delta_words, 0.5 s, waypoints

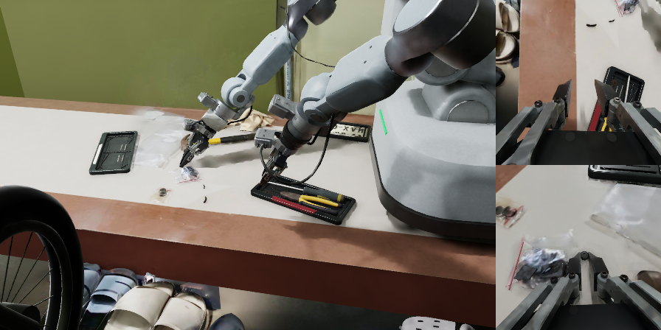R -218 743 1277, -61 76 -22, -34 0 94, 12. L 39 616 982, -42 87 28, 21 -21 96, 32. Camera 754, 0 51 86, 100 0 0

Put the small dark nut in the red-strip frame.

R right 30 up 50 near 20 tipaway 0 close 12 L down 1 tipaway 0 open 1
